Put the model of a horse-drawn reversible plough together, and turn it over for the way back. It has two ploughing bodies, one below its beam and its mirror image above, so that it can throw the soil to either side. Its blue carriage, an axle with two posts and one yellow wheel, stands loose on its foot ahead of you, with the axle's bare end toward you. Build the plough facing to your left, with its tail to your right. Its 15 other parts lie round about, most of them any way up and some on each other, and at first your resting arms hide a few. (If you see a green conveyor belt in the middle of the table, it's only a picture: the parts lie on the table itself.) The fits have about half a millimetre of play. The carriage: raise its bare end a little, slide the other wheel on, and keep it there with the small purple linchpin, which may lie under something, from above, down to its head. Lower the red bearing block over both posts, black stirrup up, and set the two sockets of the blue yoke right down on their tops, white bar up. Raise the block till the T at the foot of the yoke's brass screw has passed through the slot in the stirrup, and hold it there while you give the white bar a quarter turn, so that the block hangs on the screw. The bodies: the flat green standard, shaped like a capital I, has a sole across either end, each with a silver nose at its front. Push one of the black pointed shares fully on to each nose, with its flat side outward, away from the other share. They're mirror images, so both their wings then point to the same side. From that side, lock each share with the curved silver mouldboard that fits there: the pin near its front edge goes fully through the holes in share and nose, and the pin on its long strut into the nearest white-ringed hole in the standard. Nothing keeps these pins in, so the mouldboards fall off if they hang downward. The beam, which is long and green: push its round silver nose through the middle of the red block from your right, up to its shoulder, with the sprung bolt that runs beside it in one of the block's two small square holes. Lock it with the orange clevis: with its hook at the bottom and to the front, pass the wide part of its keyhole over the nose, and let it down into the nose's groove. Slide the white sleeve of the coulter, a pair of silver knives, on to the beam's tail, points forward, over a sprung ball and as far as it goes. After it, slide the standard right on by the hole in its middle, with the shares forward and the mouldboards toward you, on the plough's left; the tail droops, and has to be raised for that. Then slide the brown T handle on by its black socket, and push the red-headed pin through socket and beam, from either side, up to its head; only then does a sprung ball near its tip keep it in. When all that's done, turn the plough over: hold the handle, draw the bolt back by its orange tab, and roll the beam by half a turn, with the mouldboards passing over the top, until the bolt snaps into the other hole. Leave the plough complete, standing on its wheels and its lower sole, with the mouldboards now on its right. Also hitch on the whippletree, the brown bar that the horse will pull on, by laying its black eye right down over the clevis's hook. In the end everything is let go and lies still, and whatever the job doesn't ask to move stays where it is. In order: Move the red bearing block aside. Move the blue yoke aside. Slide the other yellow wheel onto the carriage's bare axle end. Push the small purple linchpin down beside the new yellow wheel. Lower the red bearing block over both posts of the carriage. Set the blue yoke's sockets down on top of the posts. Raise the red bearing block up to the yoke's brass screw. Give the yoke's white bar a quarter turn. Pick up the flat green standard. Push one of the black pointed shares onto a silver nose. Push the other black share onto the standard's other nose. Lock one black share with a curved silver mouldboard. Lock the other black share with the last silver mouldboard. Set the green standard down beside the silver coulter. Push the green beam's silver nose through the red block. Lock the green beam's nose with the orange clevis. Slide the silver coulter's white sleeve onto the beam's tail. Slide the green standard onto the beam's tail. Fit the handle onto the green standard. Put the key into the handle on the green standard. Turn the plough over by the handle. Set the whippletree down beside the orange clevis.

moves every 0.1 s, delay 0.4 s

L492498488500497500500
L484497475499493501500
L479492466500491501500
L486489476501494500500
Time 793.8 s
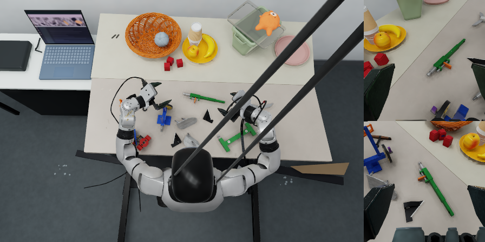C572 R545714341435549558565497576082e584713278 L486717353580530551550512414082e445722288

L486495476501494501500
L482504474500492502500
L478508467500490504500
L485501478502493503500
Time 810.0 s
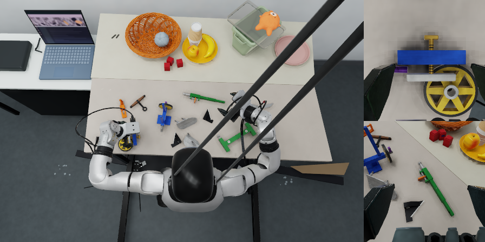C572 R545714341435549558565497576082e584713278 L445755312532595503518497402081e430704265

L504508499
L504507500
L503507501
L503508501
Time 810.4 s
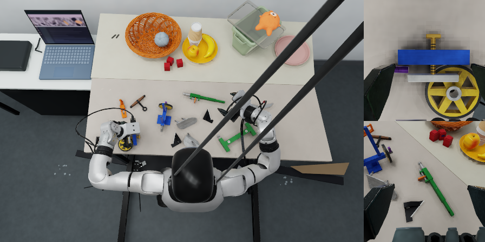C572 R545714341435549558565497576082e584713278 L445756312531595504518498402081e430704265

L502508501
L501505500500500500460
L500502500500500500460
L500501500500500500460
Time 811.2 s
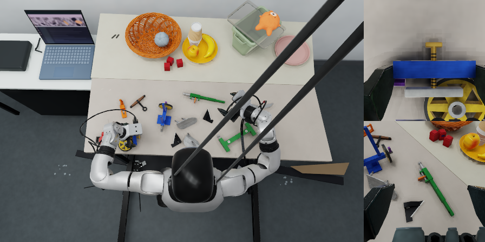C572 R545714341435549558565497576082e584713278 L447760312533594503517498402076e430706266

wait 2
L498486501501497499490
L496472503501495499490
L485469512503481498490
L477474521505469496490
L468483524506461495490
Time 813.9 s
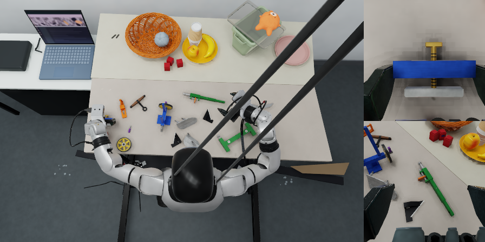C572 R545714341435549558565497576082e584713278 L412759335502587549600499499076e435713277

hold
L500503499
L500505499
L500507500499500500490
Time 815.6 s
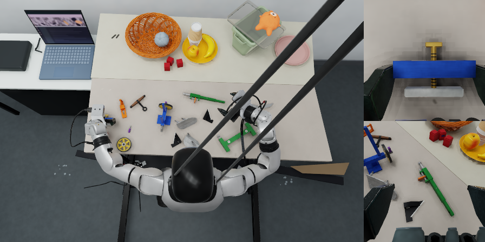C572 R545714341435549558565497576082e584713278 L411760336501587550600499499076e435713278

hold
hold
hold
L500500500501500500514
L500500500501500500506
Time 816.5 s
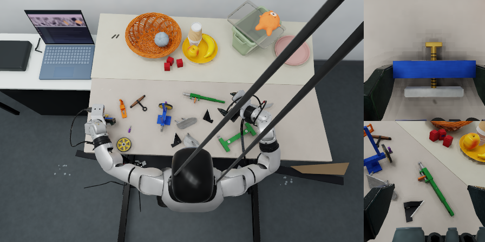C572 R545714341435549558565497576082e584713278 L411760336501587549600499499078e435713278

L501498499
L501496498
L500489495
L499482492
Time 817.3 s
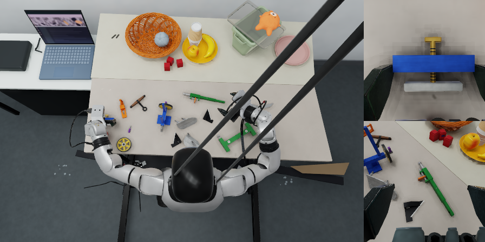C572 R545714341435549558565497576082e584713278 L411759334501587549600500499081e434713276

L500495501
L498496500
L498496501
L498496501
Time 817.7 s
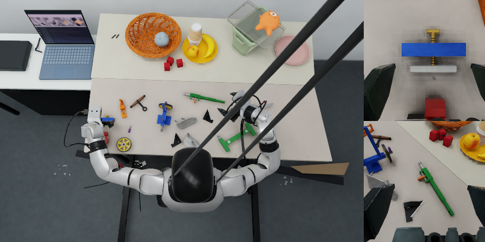C572 R545714341435549558565497576082e584713278 L411753331501587549600500499081e432710272

L498497501
L499497501
hold
hold
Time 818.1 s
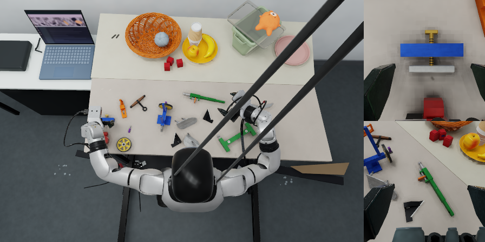C572 R545714341435549558565497576082e584713278 L411752331501587549600499499081e432710272

hold
hold
R480509496501495501500 L511491486502513499500
R459517493501489503500 L522481472505526498500
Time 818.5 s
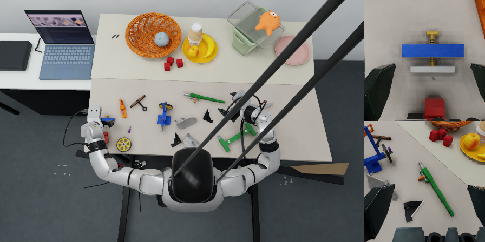C572 R545714341435549558565497576082e584713278 L411752331501587549600500499081e432709271

R444524489502484504500 L532469469510536497500
R442525489502484503500 L540459478515540494500
R442525489503484503500 L537459479517540494500
R442526489503484503500 L534464475516539496500
R441524489504484503500 L528489472514535497500
R441524489504484503500 L525510471511533498500
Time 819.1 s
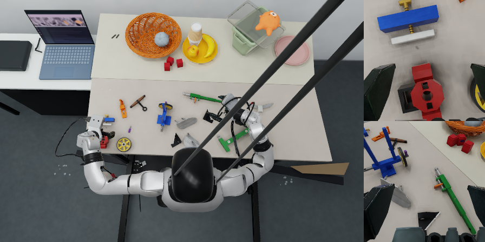C572 R534719339427546551557499582082e581718280 L415751319513588546597497478081e430706260

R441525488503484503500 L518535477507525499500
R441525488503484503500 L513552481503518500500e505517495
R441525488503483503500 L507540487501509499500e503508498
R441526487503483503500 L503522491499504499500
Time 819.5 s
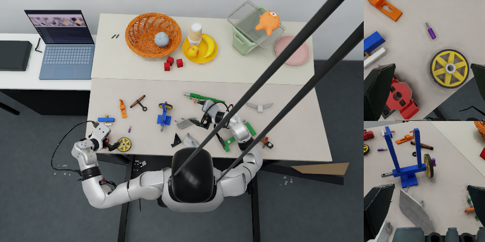C572 R513728335417541537541499591082e573725283 L428741310542578547577497437081e430707248

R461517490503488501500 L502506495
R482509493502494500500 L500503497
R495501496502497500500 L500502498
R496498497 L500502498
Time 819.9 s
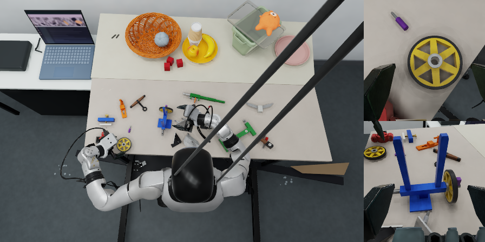C572 R491737331409535521522498598082e562731287 L434754304553575540558502419081e432713246

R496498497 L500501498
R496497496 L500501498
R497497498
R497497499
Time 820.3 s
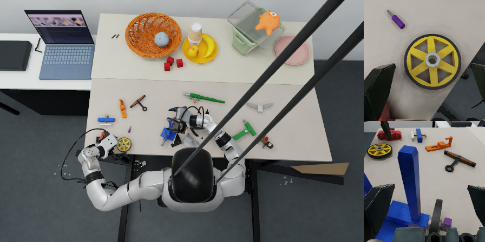C572 R485741330408535516516496599082e557732288 L434755303554575539558501418081e432713245

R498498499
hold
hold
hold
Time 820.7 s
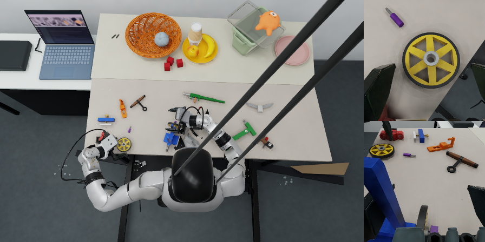C572 R484741329407534515514496599082e557732288 L434755303554575539558501419081e432713245

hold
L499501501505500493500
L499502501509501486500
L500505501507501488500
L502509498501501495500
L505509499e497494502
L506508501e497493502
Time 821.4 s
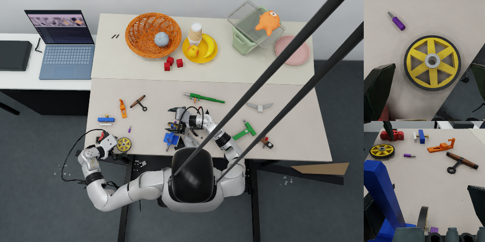C572 R484741329407534514514496599082e557732288 L434755304557570543559502419081e433714246

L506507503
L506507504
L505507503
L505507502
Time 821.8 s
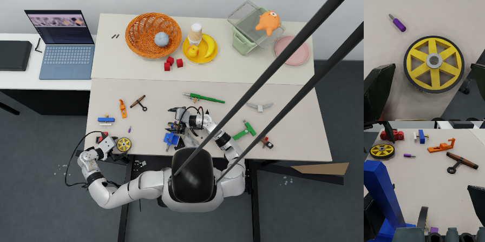C572 R484741329407534514514496599082e557732288 L434757304562564545559501419081e433717247

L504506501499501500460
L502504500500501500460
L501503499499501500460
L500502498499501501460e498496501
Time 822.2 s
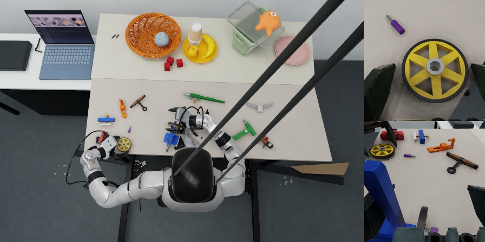C572 R484741329407534514514496599082e557732288 L436759305562564545559500419081e433717248

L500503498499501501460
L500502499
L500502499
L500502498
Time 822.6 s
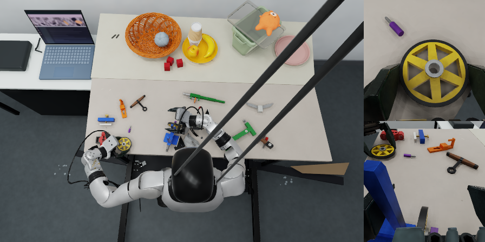C572 R484741329407534514514496599082e557732288 L437759306563563545558501418068e433717248

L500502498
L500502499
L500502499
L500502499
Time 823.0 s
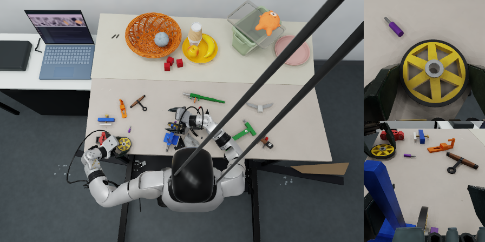C572 R484741329407534514514496599082e557732288 L437759306563563545557502418068e433716249

L500500500500500500490
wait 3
R509497496
R518494492
R530489490
R536486490
R529487492
R521491482499503501500
R516495471499505501500
R514497472500505500500
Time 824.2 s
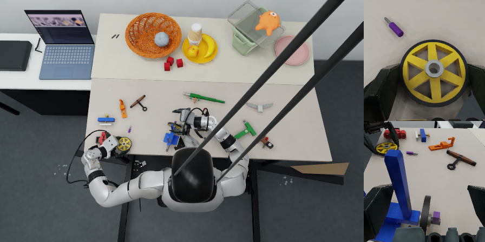C572 R491739327407535515514495599082e562731285 L437759306563563545557501418068e433716249

R506497470501505500500
R501500470500506500500
R500503468500506500500
R500502476500505499500
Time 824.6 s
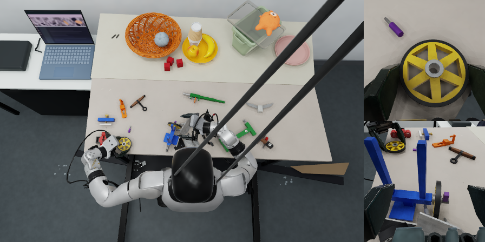C572 R498736320408534517517496599082e569732278 L437759306563563545557502418068e433716249

R494506485500504499500
R490508492499503498500
R488511495
R491510495
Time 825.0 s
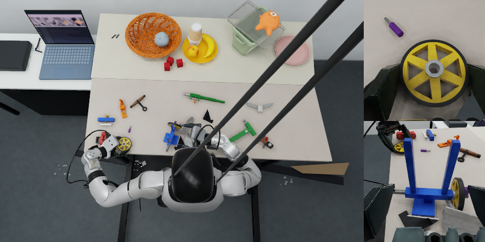C572 R499736310408533522522496597082e573733270 L437759306563563545557502418068e433716249

R492509496
R493509496499501499500
R493508497
R494508497
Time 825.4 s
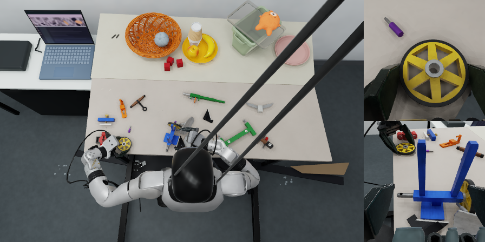C572 R496737307409533526526496597082e571735267 L437759306563563545557502418068e433716249

R494508497499502499500
R497506498
R499505498e502498501
R501505498e504497501
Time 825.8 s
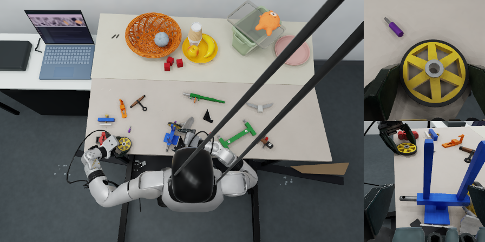C572 R493738305409533526526496596082e569736268 L437759306563563545557502418068e433716249

R500504497
R499503497
R500503498
R501503499
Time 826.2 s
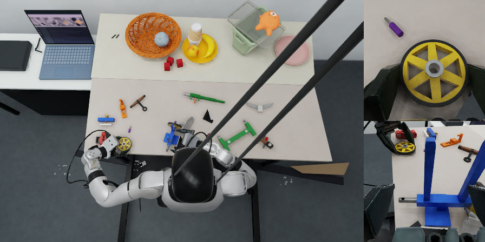C572 R492739306410534528528494596082e568737268 L437759306563563545557502418068e433716249

R501503499
R501502499
hold
hold
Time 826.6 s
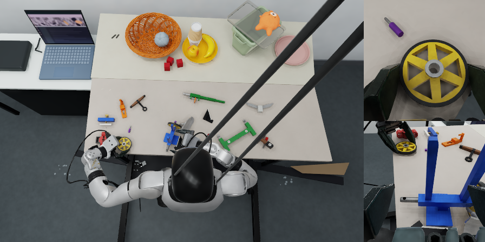C572 R491739305410534528528495596082e569736268 L437759306563563545557502418068e433716249

hold
R498501501500500500460
R496502501500499500460
R495502502499499499460
R495501502500500499476
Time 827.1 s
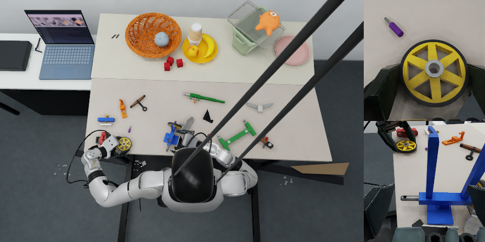C572 R492740305410535528528495596082e569736268 L437759306563563545557502418068e433716249

R494502502500500499488
R493503502
R492503504
R493503504
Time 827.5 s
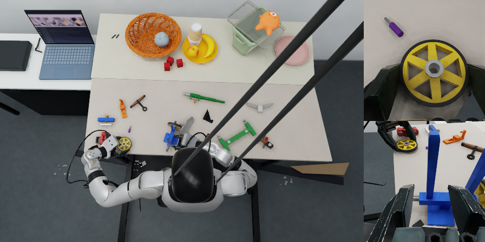C572 R491741305410535527527496596033e569736268 L437759306563563545557502418068e433716249

R493503504
R493502503
R492502504
R494502503
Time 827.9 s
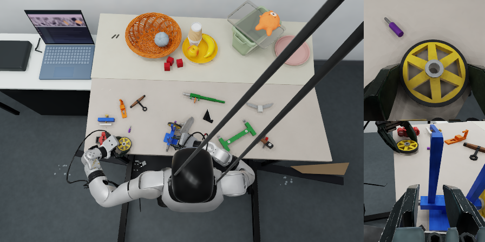C572 R488742305410536526527497596026e567737270 L437759306563563545557502418068e433716249

R493502503
R493502503
R492501504
R494502504
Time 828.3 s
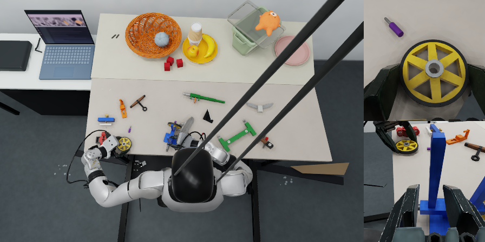C572 R486742306410536526527497596026e565738271 L437759306563563545557502418068e433716249

R496500503501500500474
R497499502501500501474
R498497501502500501487
R498498500501500500491
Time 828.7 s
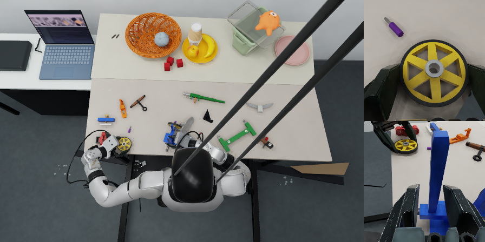C572 R484744307411536526527497596026e563738272 L437759306563563545557502418068e433716249

R499498500501500500491
R499498500501499500491
hold
hold
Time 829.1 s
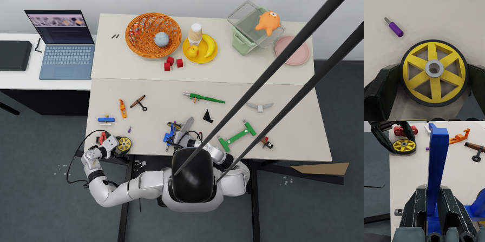C572 R483744307411536527528497596010e562738272 L437759306563563545557502418068e433716249

hold
hold
R491496503 L502486500502502502490
R483493505 L504473500503504504490
